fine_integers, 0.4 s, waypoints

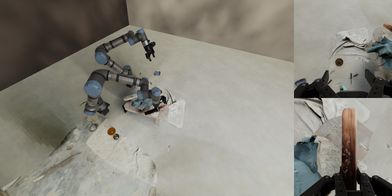R 673 -78 324, 6 6 -100, 77 -64 1, 33. L 373 368 575, 49 2 -87, 2 -100 -1, 88. Camera 865 -590 1245, -31 52 -80, 86 51 0
67258,-7795,32385,-28192,-13155,-1204,3277,37268,36839,57455,-30234,-228,-7908,8759

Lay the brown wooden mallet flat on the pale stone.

67273,-7890,31710,-28188,-13162,-1198,42,37268,36839,57459,-30234,-228,-7908,8760
